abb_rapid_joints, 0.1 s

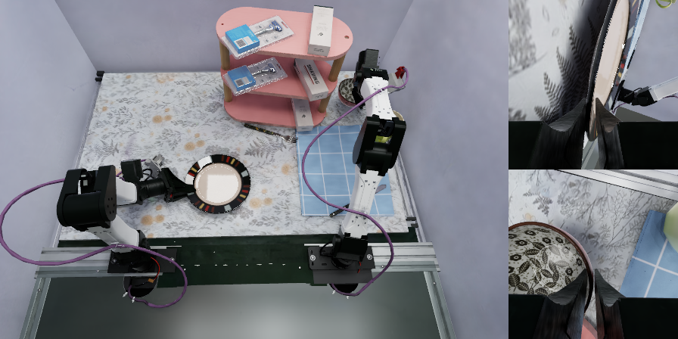R joints -9 133 120 -49 26 63, 537 -439 89, 35 -50 -79, -93 -26 -25, 7. L joints 7 93 17 22 61 -40, 228 171 18, 39 -83 -40, 17 -36 92, 9. Camera -186 -13 970, 46 -3 -89, -2 -100 2
T_ROB_R: MoveAbsJ [-9.4,133.2,119.7,-48.5,25.8,62.7], vmax, fine, tool0;
T_ROB_R: g_MoveTo 6.8;
T_ROB_L: MoveAbsJ [6.9,93.2,17.1,21.6,60.6,-39.5], vmax, fine, tool0;
T_ROB_L: g_MoveTo 8.6;

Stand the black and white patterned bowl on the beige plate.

T_ROB_R: MoveAbsJ [-9.4,132.4,118.4,-47.7,25.5,62.9], vmax, fine, tool0;
T_ROB_R: g_MoveTo 0.0;
T_ROB_L: MoveAbsJ [6.9,93.0,17.3,21.0,59.7,-39.8], vmax, fine, tool0;
T_ROB_L: g_MoveTo 0.0;
